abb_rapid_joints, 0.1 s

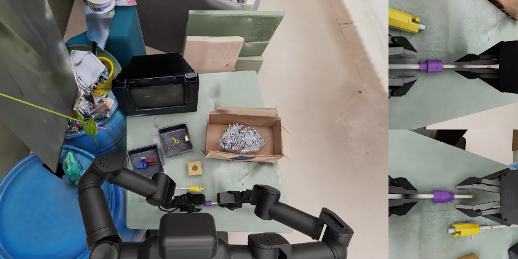R joints -26 -74 69 -131 -14 29 35, 223 -163 25, -5 51 -86, 100 9 0, 8. L joints 98 152 50 -122 72 21 22, 213 -51 21, 5 -58 -81, -100 -8 0, 35. Camera 76 -7 1314, 38 -1 -92, 2 -100 2
T_ROB_R: MoveAbsJ [-26.2,-73.8,69.3,-131.3,-13.8,29.2,35.0], vmax, fine, tool0;
T_ROB_R: g_MoveTo 7.7;
T_ROB_L: MoveAbsJ [98.2,151.9,50.0,-122.1,71.8,21.3,21.8], vmax, fine, tool0;
T_ROB_L: g_MoveTo 35.1;

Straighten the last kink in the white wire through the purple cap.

T_ROB_R: g_MoveTo 0.0;
T_ROB_L: MoveAbsJ [98.2,151.9,50.0,-122.2,71.9,21.4,21.9], vmax, fine, tool0;
T_ROB_L: g_MoveTo 31.7;
